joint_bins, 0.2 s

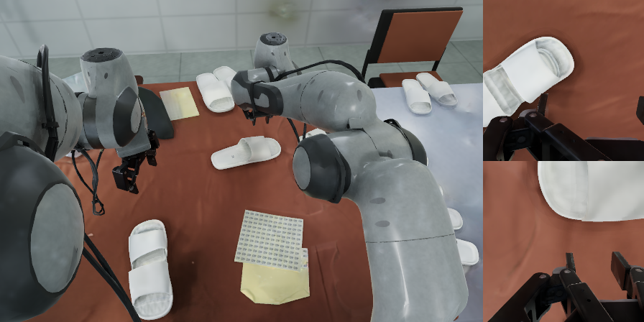R joints 3 61 8 -58 -8 129 6, 820 -115 74, 18 4 -98, -11 99 2, 42. L joints 2 0 -4 -133 0 133 113, 504 215 194, 0 0 -100, 91 -41 0, 87. Camera -40 21 860, 66 -5 -75, -8 -100 0

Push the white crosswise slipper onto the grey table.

129 138 128 130 127 136 125 123 128 128 128 128 128 128 128 255
